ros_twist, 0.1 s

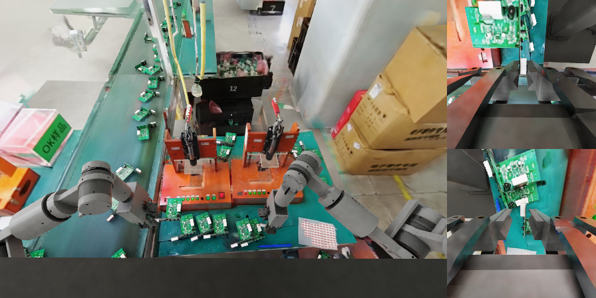R 358 -163 44, -2 5 -100, 100 -3 -2, 29. L 347 252 122, 0 -11 -99, -100 -4 1, 11. Base. Camera 106 0 885, 59 1 -81, 0 -100 -1

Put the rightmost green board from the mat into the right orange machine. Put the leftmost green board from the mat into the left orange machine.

right_twist: {linear: {x: 0.006, y: 0.003, z: 0.004}, angular: {x: 0.00, y: 0.00, z: 0.00}}
right_gripper: {position: 0.031}
left_twist: {linear: {x: 0.000, y: 0.000, z: 0.000}, angular: {x: 0.00, y: 0.00, z: 0.00}}
left_gripper: {position: 0.000}
cmd_vel: {linear: {x: 0.000, y: 0.000}, angular: {z: 0.00}}
